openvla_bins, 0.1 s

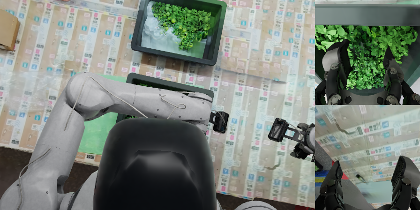R 461 122 1109, 0 16 99, 44 -89 14, 90. L 107 63 1193, -1 16 99, -23 96 -16, 55. Camera 1276, 0 -16 -99

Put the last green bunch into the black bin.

128 128 128 128 128 128 190 118 124 118 129 129 127 175
